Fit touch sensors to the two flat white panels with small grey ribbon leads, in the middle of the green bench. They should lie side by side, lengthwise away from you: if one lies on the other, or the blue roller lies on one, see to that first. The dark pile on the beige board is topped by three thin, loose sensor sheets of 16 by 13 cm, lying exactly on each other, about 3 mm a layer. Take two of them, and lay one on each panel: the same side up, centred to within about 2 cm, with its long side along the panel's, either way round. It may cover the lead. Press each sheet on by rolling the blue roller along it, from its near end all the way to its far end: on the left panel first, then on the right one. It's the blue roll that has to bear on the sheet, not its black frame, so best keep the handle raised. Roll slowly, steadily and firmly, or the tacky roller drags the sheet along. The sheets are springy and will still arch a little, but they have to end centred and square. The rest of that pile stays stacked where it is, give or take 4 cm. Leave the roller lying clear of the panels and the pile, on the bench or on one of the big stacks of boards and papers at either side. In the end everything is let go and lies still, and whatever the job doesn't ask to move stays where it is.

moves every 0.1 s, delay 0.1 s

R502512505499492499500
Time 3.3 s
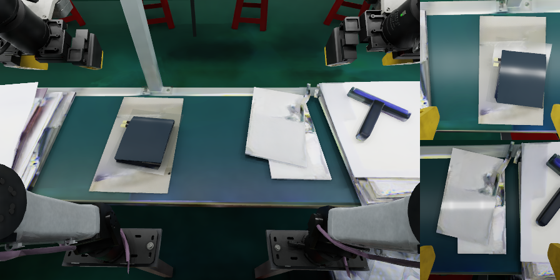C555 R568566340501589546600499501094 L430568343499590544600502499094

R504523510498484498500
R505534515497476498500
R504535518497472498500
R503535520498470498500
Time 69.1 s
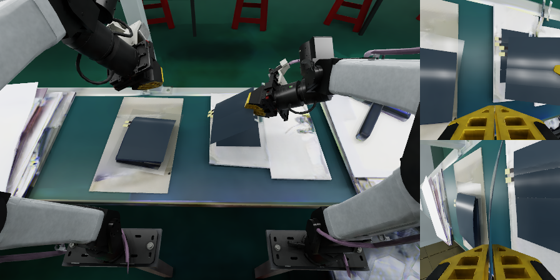C555 R521607352425559529560580493003 L470583347540584537590457500000

R536500487498492503499 L504499502503499497500
R535498487498492504499 L503499501502500498500
R535497486499492505499 L503500501
R533496486499492505499 L503500501
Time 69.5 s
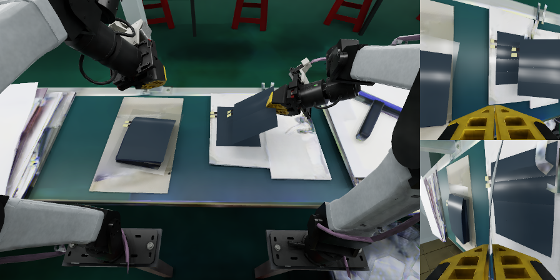C555 R538609354425560528561579495003 L472583348542582538589455500000

R533496486498493506499 L502501500
R532494486498493506499
R529493487498494506499
R517493485498494507499
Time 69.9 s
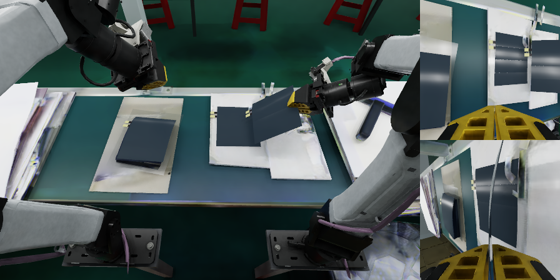C555 R553610356425560526562578497003 L473583348543581539589454500000

R511493485497495507499
R509493485497496506499
R510493488496497506499
R510493488496498506499
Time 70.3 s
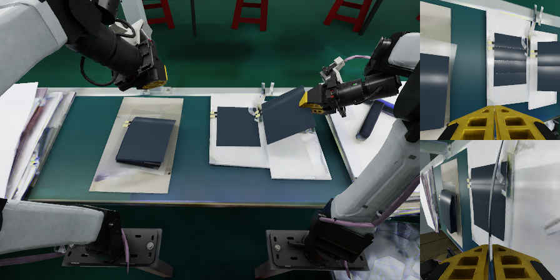C555 R560610356423559525561579501003 L473583348543581539588453499000

R507494488496498506499
R504494487495498505499
R503494488495498505499
R503494489495499505499
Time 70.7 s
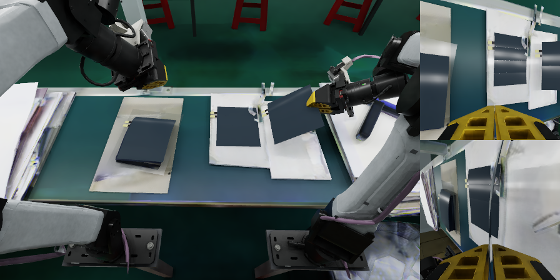C555 R564610356423559524561579502003 L473583348543581539588453499000

R503494489495499506499
R502495488495499506499
R499494488495499506499
R496494488495499506499
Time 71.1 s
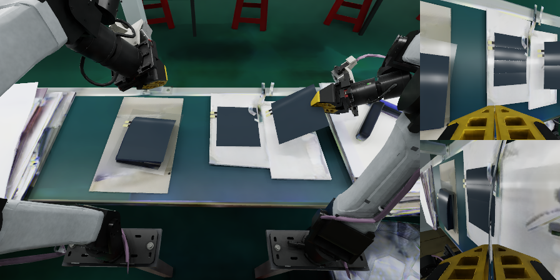C555 R567610356423559524561579502003 L473583348543581539588453499000

R494493488495499506499
R494493489495500506499
R494493489495500506499
R494494489495500506499
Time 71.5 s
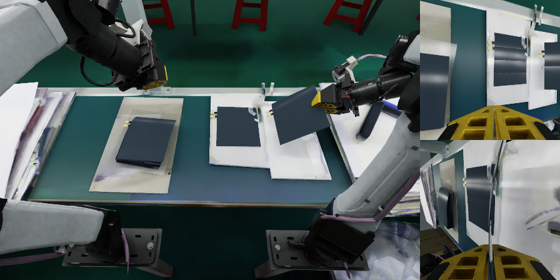C555 R567610356423559523561579503003 L473583348543581539588453499000

R494494490495500505499
R495495493496500505499
R495496495497501504499
R497497497498501503499
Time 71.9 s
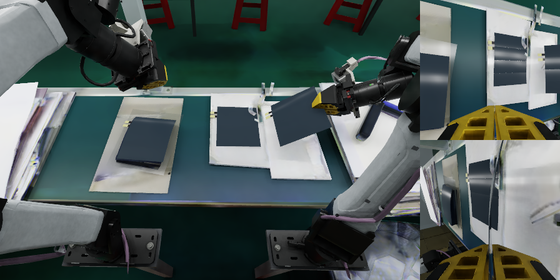C555 R567609354421558521559581500003 L473583348543581539588453499000

R498498500
R499498500
hold
hold
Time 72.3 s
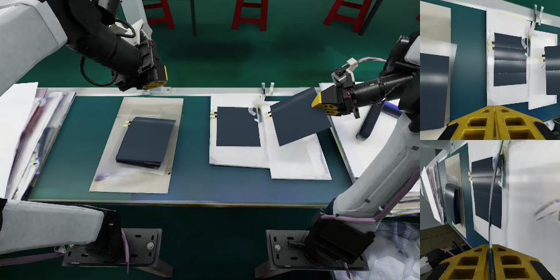C555 R566609353420556520557582499003 L473583348543581539588453499000

hold
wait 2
R499515498501501499499
R497529496503503499499
R498534496503502499499
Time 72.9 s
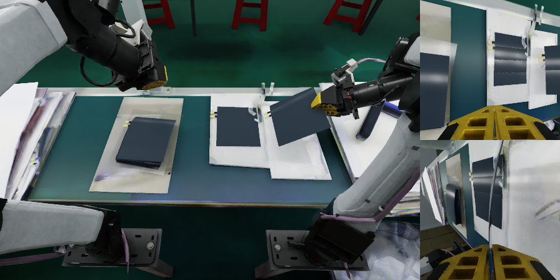C555 R565610352419556521556583498003 L473583348543581539588453499000

R501529502504502498499
R505519508506501496499
R504517507504501497499
R502514504502501496521
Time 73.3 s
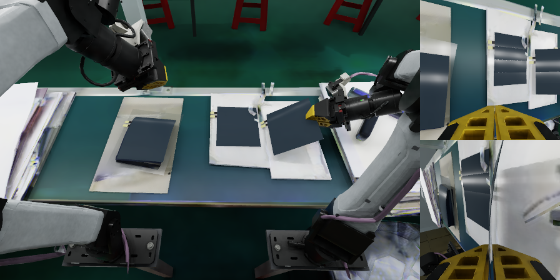C555 R565618351420556523557582499003 L473583348543581539588453499000

R502511503501501493521
R506517502500500486525
R511523501501500478511
R515526501501499471509
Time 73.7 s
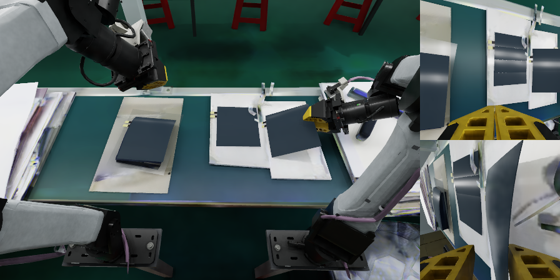C555 R565622351421557524558581497026 L473583348543581539588453499000

R516526502502499468500
R517520504503499468500
R518517504502499470500
R521508506503500473500
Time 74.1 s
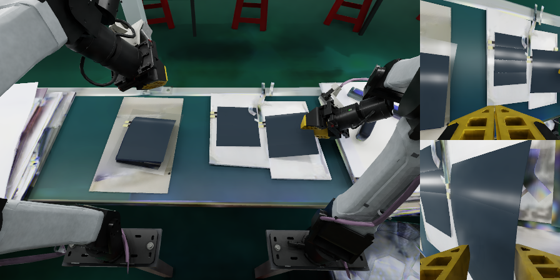C555 R567629349436573522575566497035 L473583348543581539588453499000

R523502507503500475500
R521479506503501479500
R518458505502500483500
R528445510506502481505
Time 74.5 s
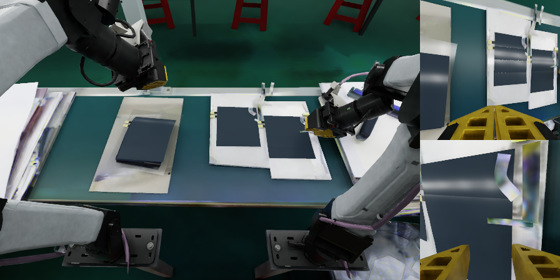C555 R572629349452585522587549498035 L473583348543581539588453499000

R539442513510503479505
R545456510510505479507
R548469508509507480500
R542480507508506482500
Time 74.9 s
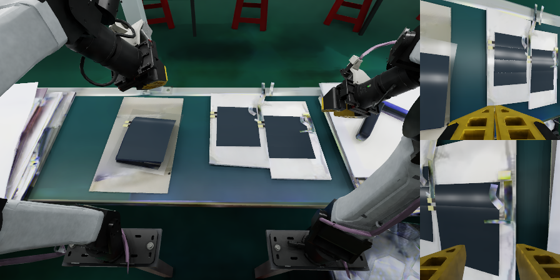C555 R581614353466589531593536499043 L473583348543581539588453499000

R538485509508509482500
R538486513510513481500
R541488515512518480506
R544493515511522481506
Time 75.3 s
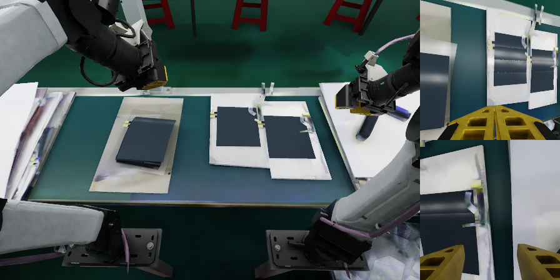C555 R590612354479590537596526492045 L473583348543581539588453499000

R547496516511524481506
R550496518512525481500
R551495518513526481500
R553492518514526480500
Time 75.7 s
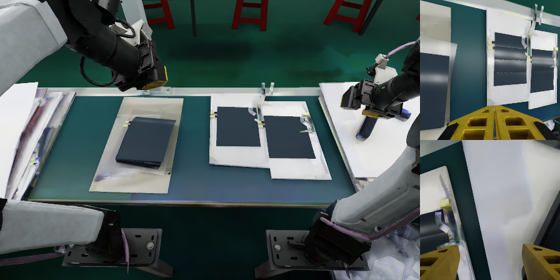C555 R598615355494590543596517477052 L473583348543581539588453499000

R551488519514525480506
R548486518514523481506
R543485517513520482500
R534486514511515485500
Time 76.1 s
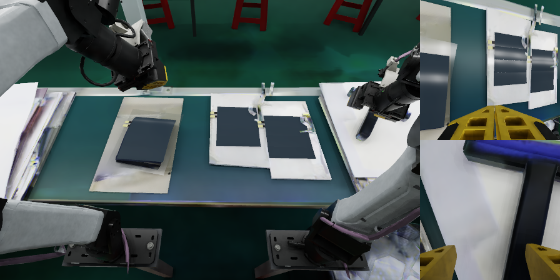C555 R609617358515587548590508457058 L473583348543581539588453499000

R531487512509514487500
R528489511508513488500
R527491510508512489500
R525493509507511490500
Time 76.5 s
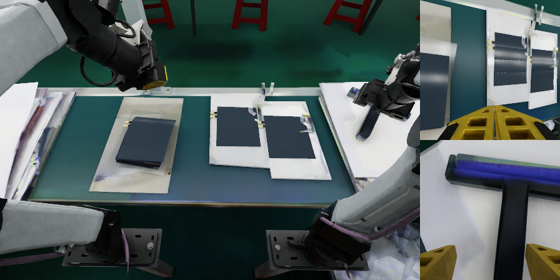C555 R614616360525583550586504450058 L473583348543581539588453499000

R524494508507511490500
R524493508507511490500
R524493507506511490500
R521492507506509491500
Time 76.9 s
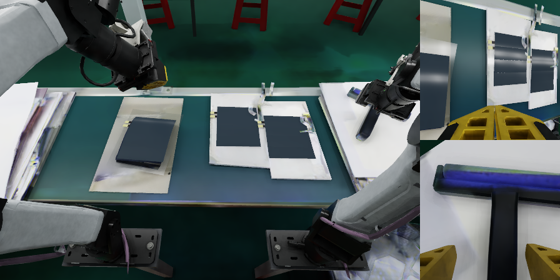C555 R617617361531581550583503445058 L473583348543581539588453499000

R518492506505508492500
R515491506505506493500
R514491505505506493500
R514491505505505493500
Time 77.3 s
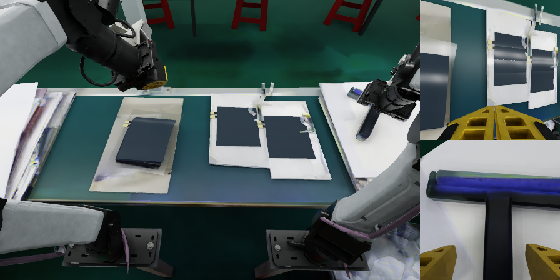C555 R618617361533580550582502442058 L473583348543581539588453499000

R513492505504505493500
R512492505504504494500
R509493505504503495500
R505495504503502497500
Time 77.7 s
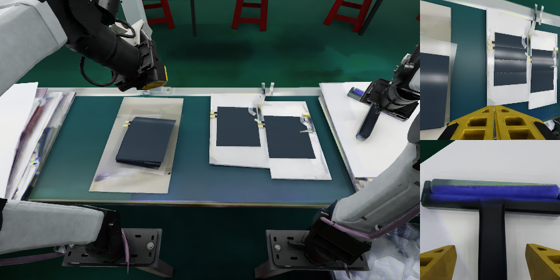C555 R621616362538577550580500440058 L473583348543581539588453499000

R502498502
hold
hold
hold
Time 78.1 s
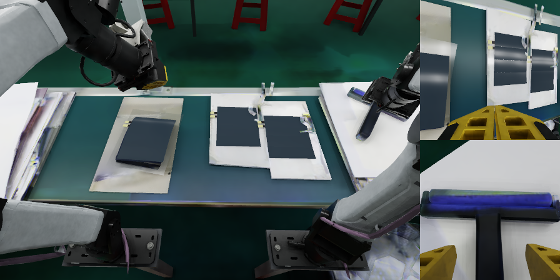C555 R622615363541575551579499438058 L473583348543581539588453499000

hold
R502512505
R505523510
R507532514499501501494
R508533515500501500494
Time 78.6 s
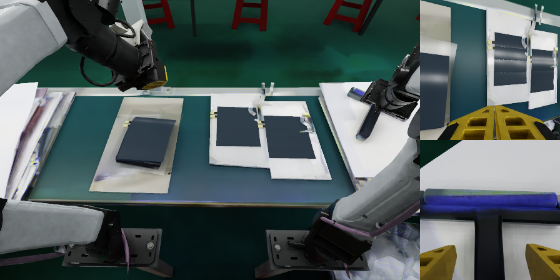C555 R623620364541576550578499438057 L473583348543581539588453499000

R507524512501501499492
R506515511503500498495
R504505508503500498460
R501502505502500499460
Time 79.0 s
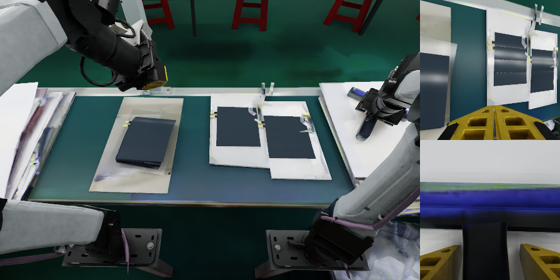C555 R625629366541577549578499437048 L473583348543581539588453499000

R499502502500500500469
R499502501500500500472
R499502501500500500472
R499502501500500500472
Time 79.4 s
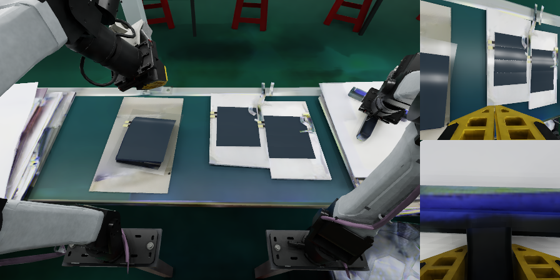C555 R626629367541576550578499437029 L473583348543581539588453499000

R499490500498500502490
R499477498496500504490
R499465497493500506490
R500454496493500507490
R485458493494497505490
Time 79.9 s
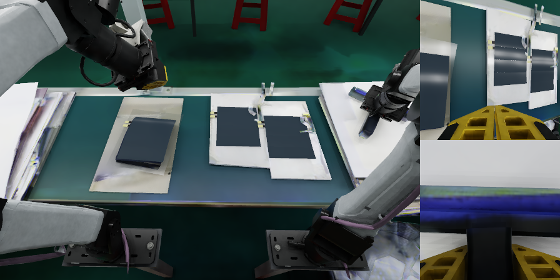C555 R625626367538580546577499437029 L473583348543581539588453499000

R468469488494494505490
R455480483492492505490
R462484488495493503490
R463486488495493503490
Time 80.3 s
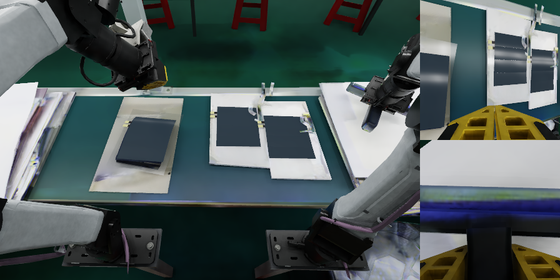C555 R618620365532585541580498440029 L473583348543581539588453499000

R463486486495493502490
R457484485494492502490
R467483489496493501490
R467483488496494501490
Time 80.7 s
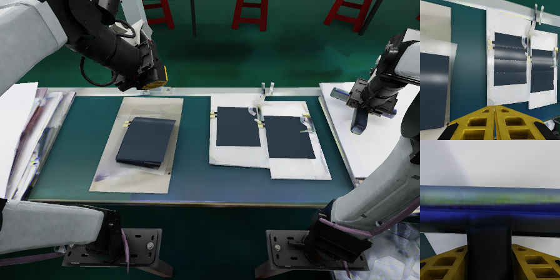C555 R606620362526589537585497447029 L473583348543581539588453499000

R466485486495494502490
R457486483493493502490
R466486487496494502490
R467486485495494502490
